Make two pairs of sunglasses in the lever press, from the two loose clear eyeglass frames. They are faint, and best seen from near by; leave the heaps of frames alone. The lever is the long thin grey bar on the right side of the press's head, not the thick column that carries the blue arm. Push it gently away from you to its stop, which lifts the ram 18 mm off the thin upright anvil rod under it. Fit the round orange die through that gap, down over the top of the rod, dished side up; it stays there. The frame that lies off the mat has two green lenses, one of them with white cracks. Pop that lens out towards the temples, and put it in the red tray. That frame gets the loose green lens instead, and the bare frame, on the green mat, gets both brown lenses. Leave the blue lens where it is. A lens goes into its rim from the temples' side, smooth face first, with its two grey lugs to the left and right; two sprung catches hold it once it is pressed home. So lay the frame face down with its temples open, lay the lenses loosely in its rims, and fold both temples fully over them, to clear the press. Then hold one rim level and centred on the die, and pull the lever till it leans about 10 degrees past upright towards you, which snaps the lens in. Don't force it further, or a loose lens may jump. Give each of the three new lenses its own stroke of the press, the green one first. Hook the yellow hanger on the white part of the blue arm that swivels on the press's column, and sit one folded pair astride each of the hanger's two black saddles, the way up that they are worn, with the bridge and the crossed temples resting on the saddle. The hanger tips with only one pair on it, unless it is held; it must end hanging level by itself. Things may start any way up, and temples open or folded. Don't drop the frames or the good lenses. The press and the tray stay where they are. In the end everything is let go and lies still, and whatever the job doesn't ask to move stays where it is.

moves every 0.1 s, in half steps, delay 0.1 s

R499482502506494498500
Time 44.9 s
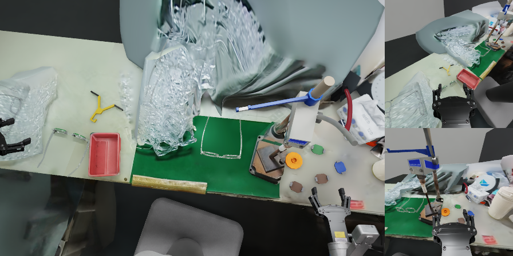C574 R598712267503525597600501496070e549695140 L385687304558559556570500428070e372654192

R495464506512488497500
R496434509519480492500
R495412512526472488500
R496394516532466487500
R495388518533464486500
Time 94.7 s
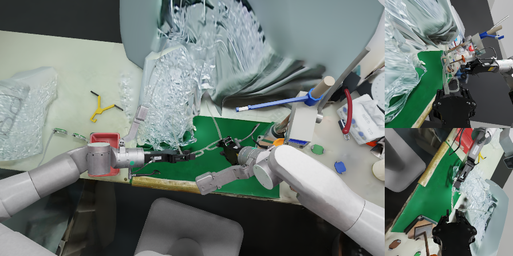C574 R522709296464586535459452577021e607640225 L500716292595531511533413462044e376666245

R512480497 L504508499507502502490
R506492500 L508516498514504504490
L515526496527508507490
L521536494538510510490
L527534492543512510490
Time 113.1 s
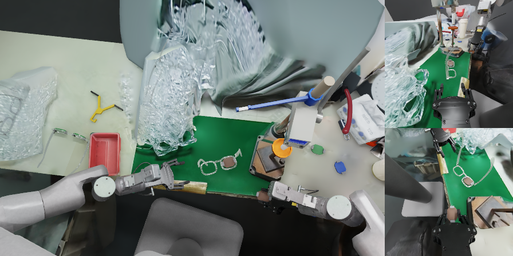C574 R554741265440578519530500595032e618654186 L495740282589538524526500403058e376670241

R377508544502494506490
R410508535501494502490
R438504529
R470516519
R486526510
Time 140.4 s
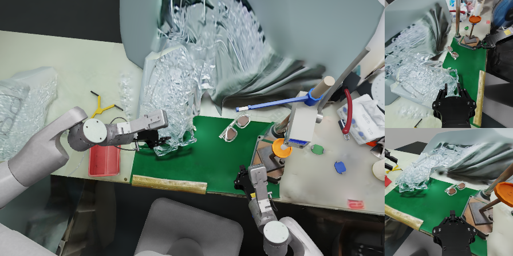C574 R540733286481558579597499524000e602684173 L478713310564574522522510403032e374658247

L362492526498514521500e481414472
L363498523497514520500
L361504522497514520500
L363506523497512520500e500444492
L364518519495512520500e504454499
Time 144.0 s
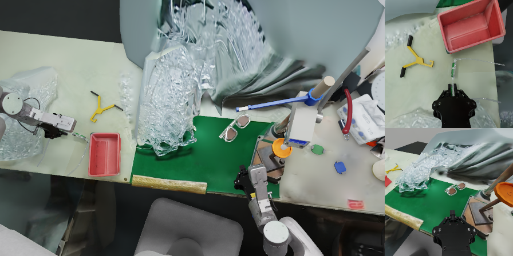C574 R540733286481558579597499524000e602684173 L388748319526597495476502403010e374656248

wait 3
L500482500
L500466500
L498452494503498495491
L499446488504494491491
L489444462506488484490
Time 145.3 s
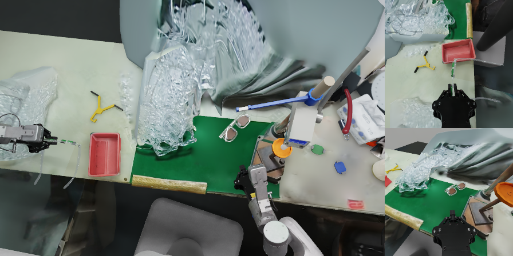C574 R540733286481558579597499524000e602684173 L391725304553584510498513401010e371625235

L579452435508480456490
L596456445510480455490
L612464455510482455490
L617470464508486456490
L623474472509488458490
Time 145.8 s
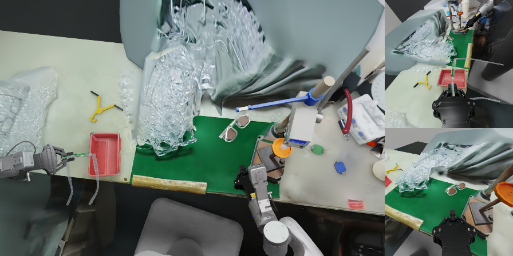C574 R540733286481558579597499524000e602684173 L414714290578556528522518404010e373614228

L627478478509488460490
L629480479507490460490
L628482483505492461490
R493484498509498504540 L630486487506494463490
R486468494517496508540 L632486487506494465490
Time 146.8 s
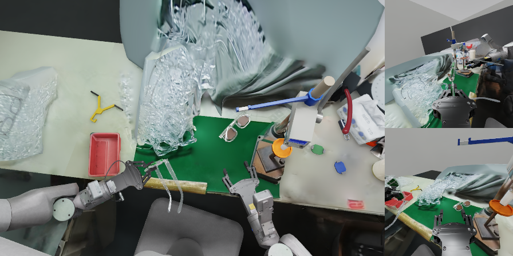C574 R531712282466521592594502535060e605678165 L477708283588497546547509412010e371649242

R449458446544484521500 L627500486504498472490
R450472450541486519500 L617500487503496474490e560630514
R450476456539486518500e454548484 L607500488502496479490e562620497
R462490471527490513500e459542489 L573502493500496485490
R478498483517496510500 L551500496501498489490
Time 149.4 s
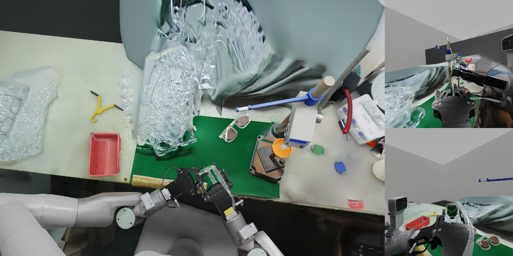C574 R510696279453471583587501550046e591693166 L511709280583474549551501414010e389685249

hold
hold
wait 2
L500500500500500500516
L500500500498500501516
L499500498498500501513
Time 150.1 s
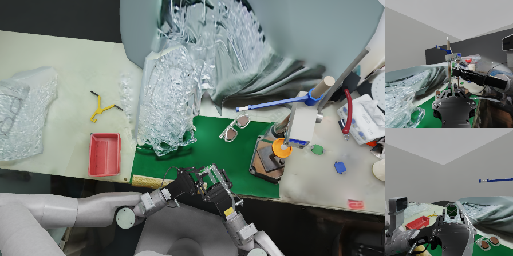C574 R510696278453470583587501550046e591693166 L511709280583474549551501414017e389685249

hold
hold
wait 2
L485506490
L467512478
L439522464
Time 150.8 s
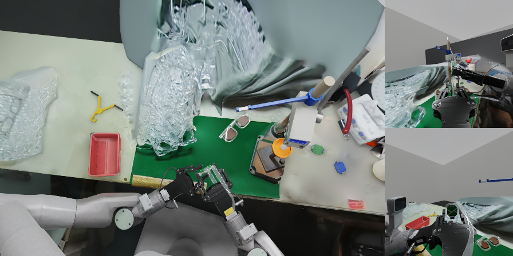C574 R510696278453470583587501550046e591693166 L509709279583474549551501414025e387684248

L422528454
L410536447
L403540445
R499508502496496493490 L425534457e472480460
R499516504494492485490 L448524473e482488468
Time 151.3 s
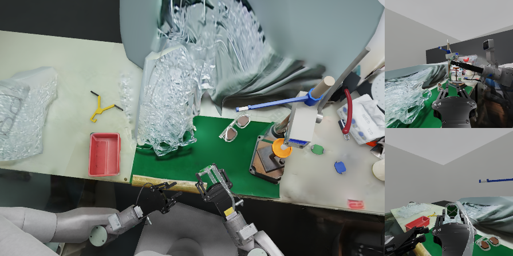C574 R509696279452471583586500550046e592693167 L488715267583473548550501414025e379677242

R502526506490484474490 L473510487
R505536509486478465490 L491506496
R508538512485476456490
R508540514487474454490
R508538514485472454490
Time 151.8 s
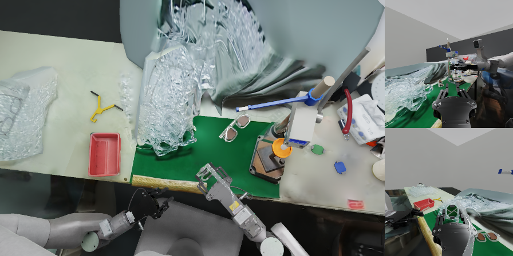C574 R508706280433499574573485566046e601686172 L484717264584475549550501414025e377676238

R511538516485474454490
R509534518487474456490e515488546
R508536519487474456490e506498555
R508534521485474456490
R506534521485474456490
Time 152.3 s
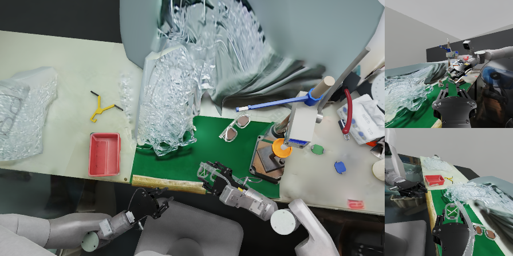C574 R510719281424541551544473586046e606681184 L484717264584475549551500414025e377676238

R504534522487472456490
R504534520485472456490
R502534522485474456490
R502534522487472456490
R500534521485472454490
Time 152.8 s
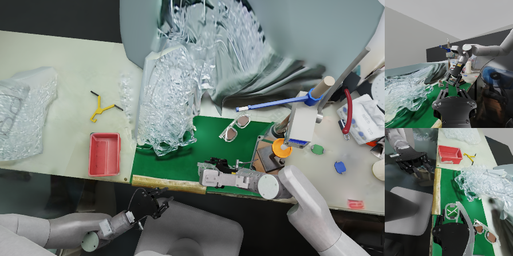C574 R512732283439576523509477597046e602679208 L484717264584475549551500414025e377676238

R502536522485472454490
R500534521486472458490
R502534520486474458490
R501528516490480467490
R498524513493486475490
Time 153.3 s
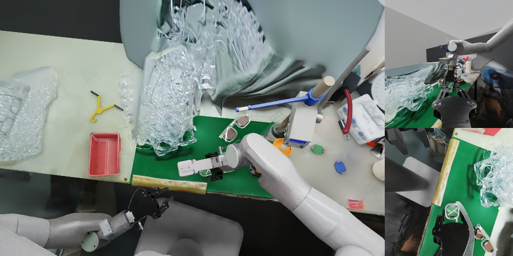C574 R513742286470595499479495598046e591671233 L484717264584475549551500414025e377676238

R500530506494492487490e472468539
R497532505498496494490e486474525 Le503500512
R510526507 Le503500512
R502520501
R499514498
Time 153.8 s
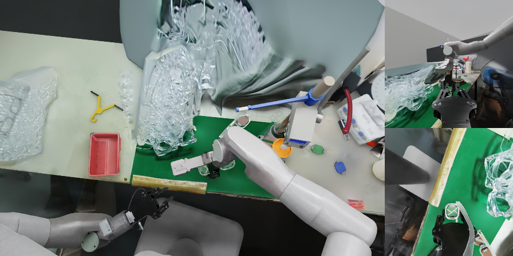C574 R513749288480598495474499597046e585666241 L484717264583474549551500414025e378676239

R499508496e501494504
R499504498498500501515e501492504
R502504499500500500515
R502502499500500500512
hold
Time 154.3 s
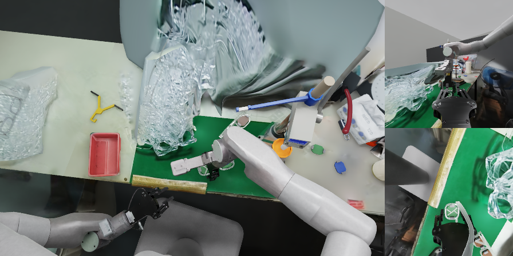C574 R513750288479598495474499597057e584666241 L484717264583474549551500414025e378676239

hold
hold
hold
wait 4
R504482501
R507464502
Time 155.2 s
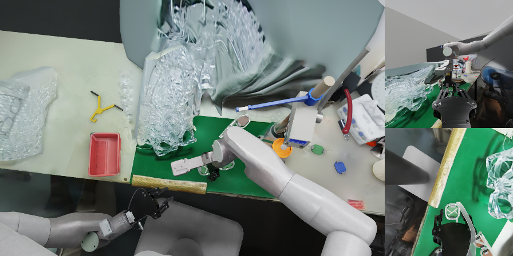C574 R513750287479598494474500597059e585665241 L484717264583474549551500414025e378676239

R512444505502502501479
R514430504502502501479
R522430491507506504487e549446484
R527434480513510509500e566450462
R533444470512518513500
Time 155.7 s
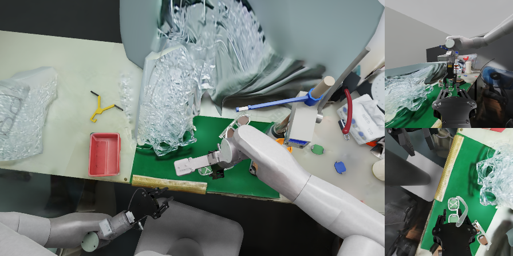C574 R516736285476597497477497597039e592658238 L484717264583474549551500414025e378676239

R522450467512524519500
R508462464510532526500
R499472461507538531500
R494488466505542532500
R492498471503546532500
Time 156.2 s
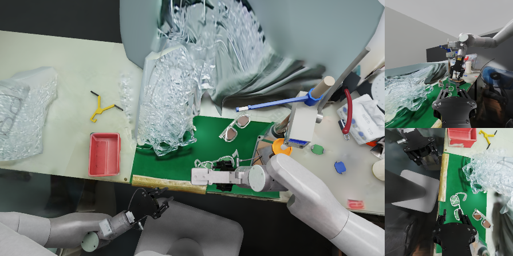C574 R518725278457589517506484599039e607661218 L484717264583474549551500414025e378676239

R491510478501548531500
R491520482498548530500
R493532492497548526500
R495538497497550524500
R497542505495548520500
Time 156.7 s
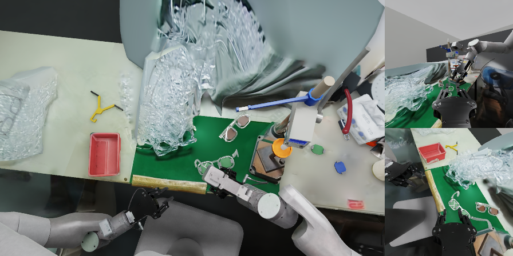C574 R517727278449575542552488584039e608675197 L484717264583474549551500414025e378676239

R496544509494546516500
R496534509495534512500
R497526505496520509500
R499512504499510504500
R500506500
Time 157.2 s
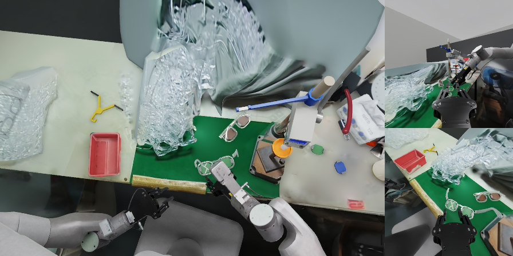C574 R517735280456571555576497565039e601687188 L484717264583474549551500414025e378676239

hold
hold
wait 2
R496506509500492500507
R490514515500484500507
R486524529501472498505
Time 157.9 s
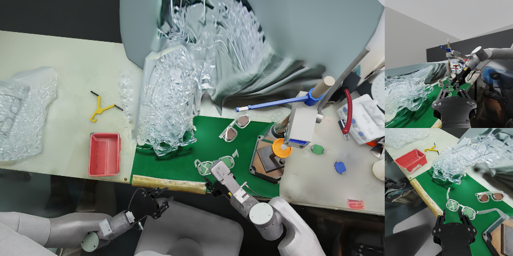C574 R516736281454571553574498567042e601687189 L484717264583474549551500414025e378676239

R480532537502464499500
R488528537501472498500
R494524529501480498500
R494520516502488499500
R500524508
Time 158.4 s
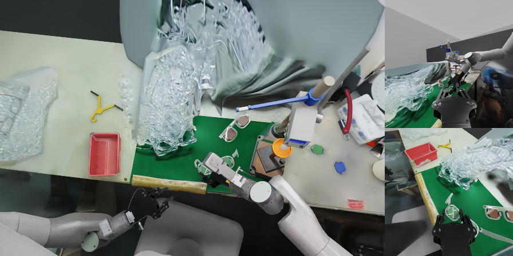C574 R512744287442571541556498583045e601684201 L484717264583474549551500414025e378676239

R498516501
R498506499
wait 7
R500502500
R498504499500502500500
R498508499
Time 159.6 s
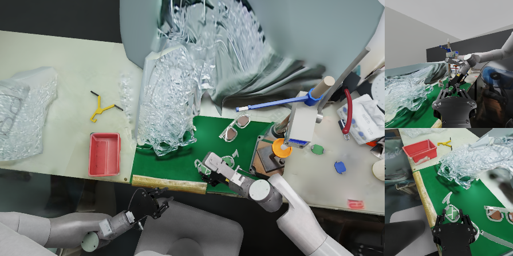C574 R512746288442571541555497583045e601685202 L484717264583474549551500414025e378676239

R499512498
R500512500
R502514499
R500512500
R501514498
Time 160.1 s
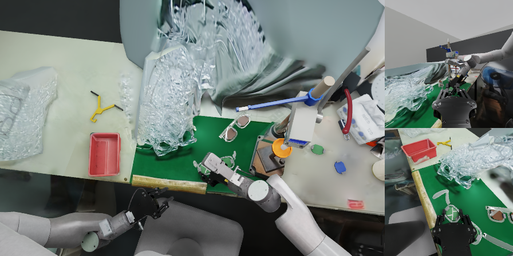C574 R511748288442570541556497583045e600685202 L484717264583475549551500414025e378676239

R503514495
R505512494
R505512494
R503510495
R503510495
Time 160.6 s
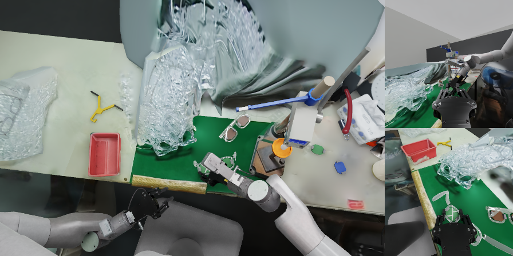C574 R511748288442570542556497583045e600686202 L484717264583475549551500414025e378676239

R503506497
R503506497
R501506498
R501504498
R501504498
R501504498
R501504498
R501504498
R501504498
R501504498
R501504498
R501492498
R501480498
R502476499500502500514
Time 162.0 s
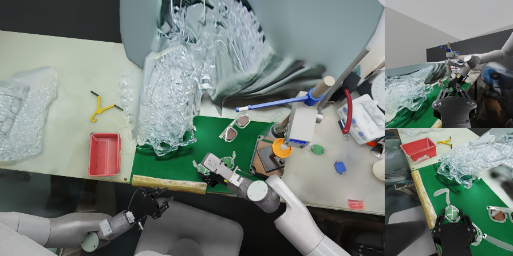C574 R511749287443571541556497583045e600686202 L484717264583475549551500414025e378676239

R502472506502504501514
R500474506503514503509
R501480502502522506500
R498484494500534508500
R500482494501546510500
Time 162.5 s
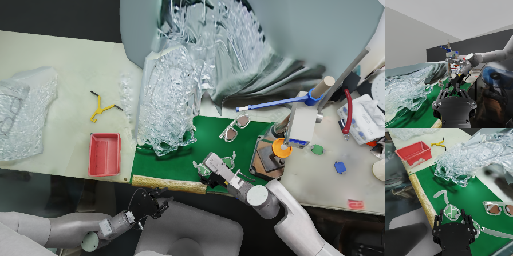C574 R513745287448571548567498574059e599688197 L484717264583475549551500414025e378676239

R492480486500550513500
R491482482500550513500
R491482484500548513500
R492484486498546513500e416552433
R491484490500534513500e429538448
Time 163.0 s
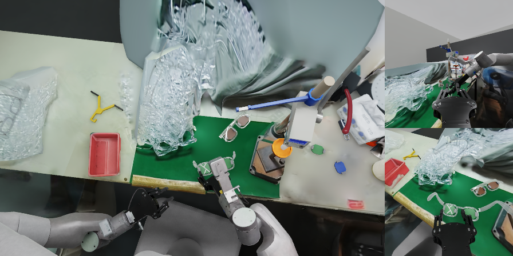C574 R515743285471568567593503537059e587699182 L484717264583475549551500414025e378676239

R490488493501522510500
R499488502501512504500
R500488506
R502488508
R502490508
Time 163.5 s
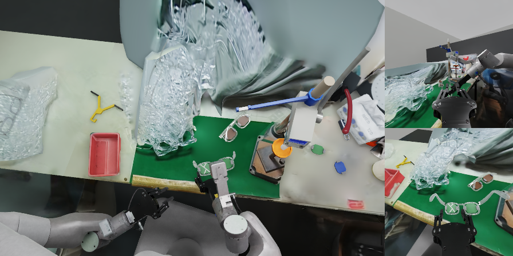C574 R513742283477568570597507525059e578704176 L484717264583475549551500414025e378676239

R502490508
R502490508
R502492506
R501494504
R501496504
hold
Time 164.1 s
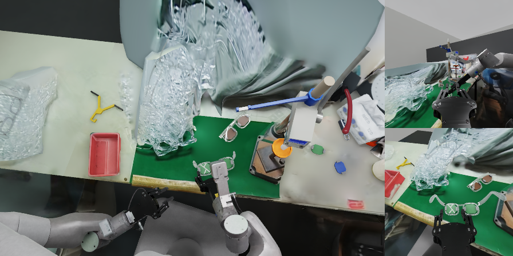C574 R514741284477567570597507524059e577704176 L484717264583475549551500414025e378676239

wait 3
R496510509503502495500
R491520519503504489500
R484524517502504487500
R482522518502502487500
R486522510502500493500
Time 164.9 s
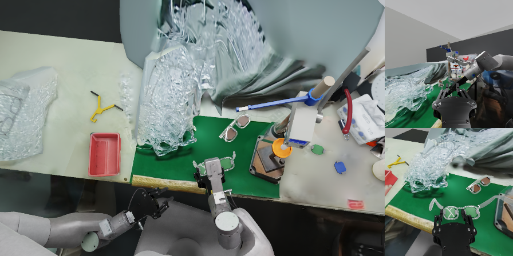C574 R513744288485567573598499521059e574706179 L484717264583475549551500414025e378676239

R493518504
R499520498
R499520496
R499514496
R499506496
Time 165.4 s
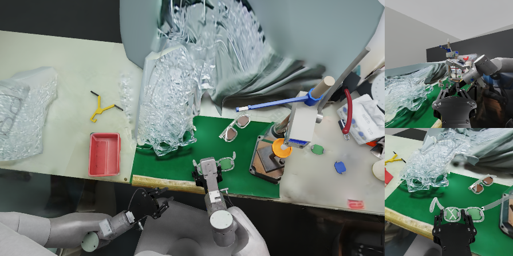C574 R512748289486566574598497520059e572706180 L484717264583475549551500414025e378676239

R499504498499500498480
R499504498499500498480
R497504497498500501487
R499502496498498501492
R499502498500498500492
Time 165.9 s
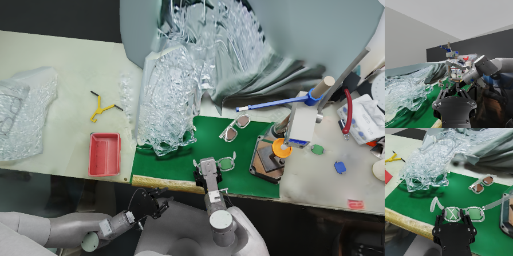C574 R512748289487566574598497520048e572706180 L484717264583475549551500414025e378676239

R499502498499500498492
hold
hold
hold
hold
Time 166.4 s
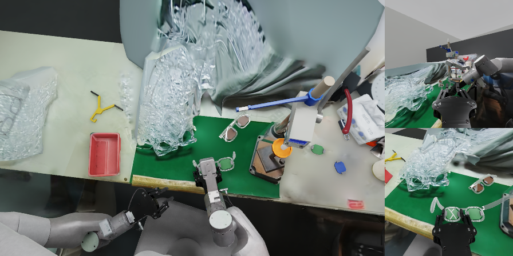C574 R511748289487567573598497521048e572706180 L484717264583475549551500414025e378676239

R500492500
R500484500
R500474500
R502466499
R502466493
R503470489
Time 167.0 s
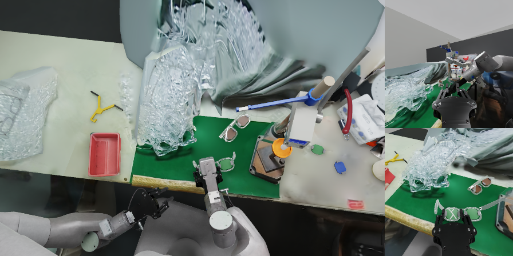C574 R511744288487567573598496521048e572706180 L484717264583475549551500414025e378676239

R502482493
R504494499
R502498501
R502496501
R502496501
R502498501
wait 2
R503490495506494500490 L508496506495504504500
R504480491514488498490 L515490510490508507500
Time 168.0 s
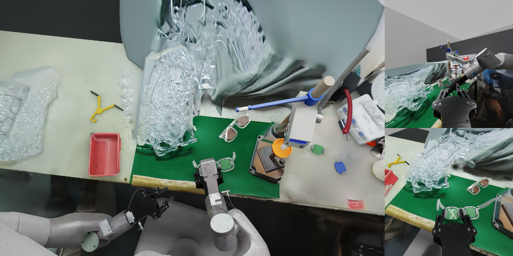C574 R512741286486566574598496521048e574705178 L484717264584476549550500413025e377675240

R508468479522478491490 L525480514485514513500
R511458472530470489490 L530476516480518516500
R518456470536466487490 L533468520480520516500
R523458466537464485490 L535466519480520516500
R526460467539462482490 L535464521480520518500
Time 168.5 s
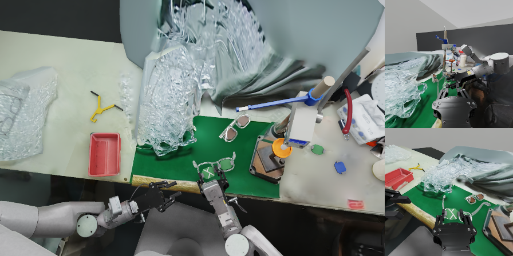C574 R514730281471546584590482540048e592694174 L491714268592497539538489408025e374662245

R527462471539462482490 L537462520478520519500
R529464479537464483490 L540458524478522519500
R530466483537466483490 L542458523478522519500
R533464490539466482490 L542460523478522519500
R530464495539466482490 L542462521478522519500
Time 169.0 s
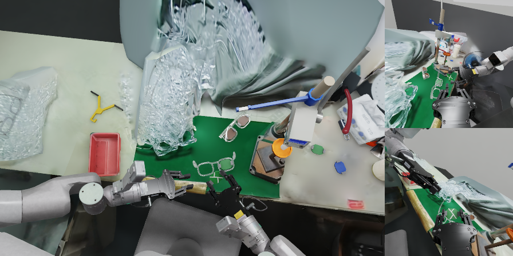C574 R518717275446519582569453556048e608676171 L501708272596523517524471407025e372651246

R528464504537470483490e515474500 L542466523480522518500
R526464511535474486490e507486504 L543470525480522518500
R520474511526482490490 L541476528478520519500
R515484510517488493490 L543480527478520519500e549552561
R508490506509494495490 L535484521485516513500e546546549
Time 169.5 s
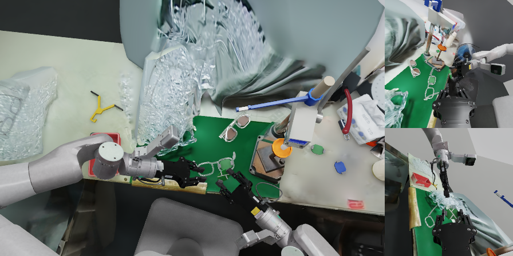C574 R523708276429503571550431553048e612670172 L510704276589544490514453413025e378656255

R506498505 L528486517489510505500
L512496507493506504500
L508494506
L502496501
hold
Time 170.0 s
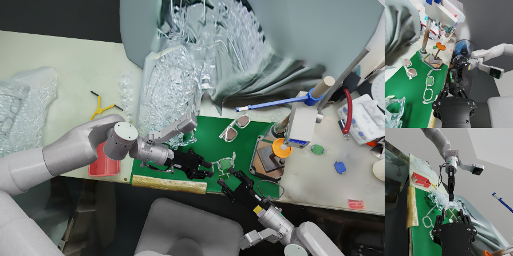C574 R524707276428502570548429551048e612669173 L514703279586548481510448415025e385663262

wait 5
L516510499496496501500
L532520497490492503500
L539526491490494503500
L538530489492498502500
L532524489
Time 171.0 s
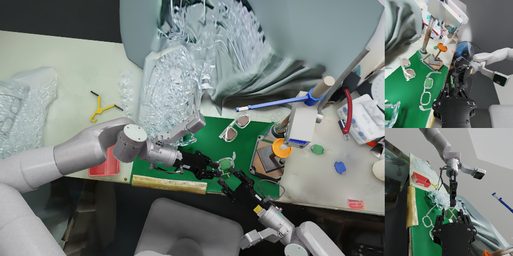C574 R524707276428502570548429551048e612669173 L520706279586548483514444418025e389666265

L526520490
L515512494498498501474
L503508497498498501474
L499504498500500500486
L499504498500500500495
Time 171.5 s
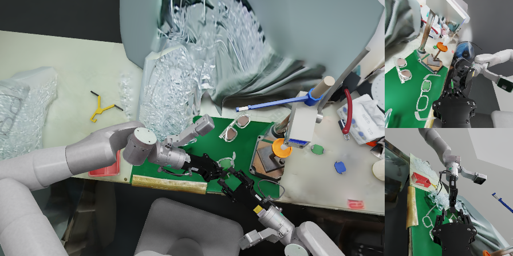C574 R524707276428502569547429551048e612669173 L525708278586548482515443419005e392670267

L499504498500500500495
L499504498500500500495
hold
hold
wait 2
R500500500500500500514
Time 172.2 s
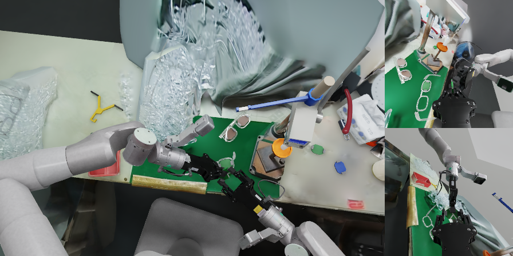C574 R524707276428502569547428551048e612669173 L525709278586548483515443419005e392670267

R500500500500500500513
R500500500500500500509
hold
hold
hold
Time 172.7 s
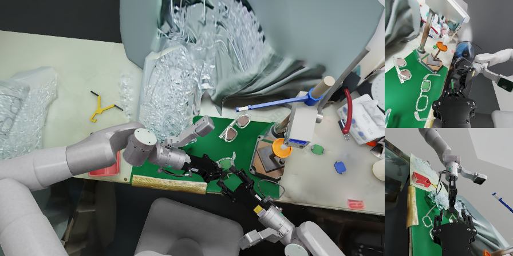C574 R524708276428503569547428552059e612669172 L525709277586548482515443419005e392670267

hold
R509500489
R521498479
R537500462
R550502450
R543506456
R530506468
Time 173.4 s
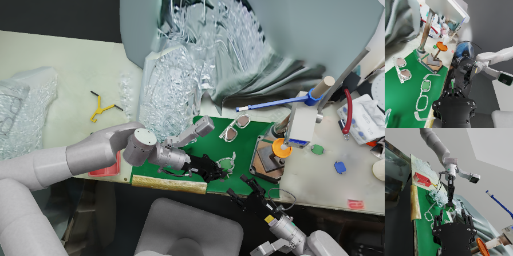C574 R532707269428502570548428551059e614661169 L525709277586548482515443419005e392669267

R528508488495506504500 L480492497504502505496
R531514506490512507500 L460486493507504510496
R549526519481524512500 L426480495516508518496
R568536526475534514500 L399482496519510524496
R577542529471538515500 L381490508522512527496
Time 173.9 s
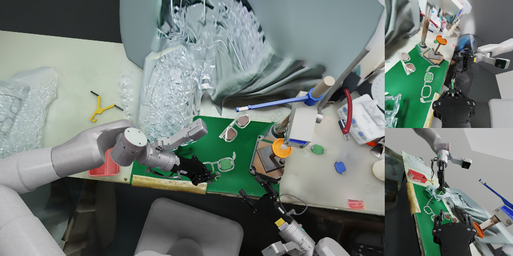C574 R543709271438504579560437550059e615656167 L513707275579558482517450415005e386663263

R582544530468540518500 L373504514523512529496
R582542532468542518500 L372516525523510529496
R580540533470540517500 L373524529520510527496
R578536533472540519500 L376532532518512526496
R582536537472540519500 L378540533516512527496
